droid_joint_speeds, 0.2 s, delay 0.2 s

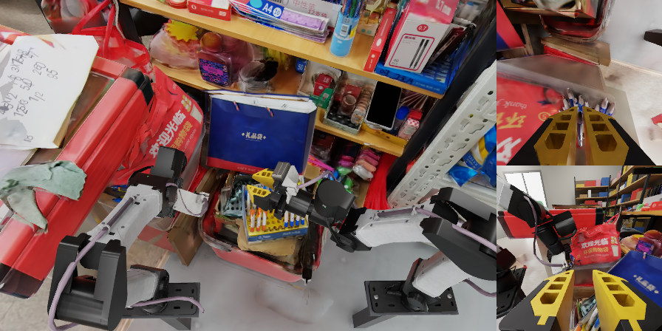R joints 57 92 30 61 -6 -1, 219 69 200, 44 90 -1, 90 -44 0, 24. L joints -12 71 36 -37 -12 92, 245 295 59, 34 15 -93, -93 22 -30, 5. Camera -158 87 959, 49 0 -87, -1 -100 0

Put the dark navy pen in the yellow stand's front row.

[0.00, 0.00, 0.00, 0.00, 0.00, 0.00, 0.74, -0.19, 0.09, 0.35, -0.39, 0.09, -0.77, 0.98]
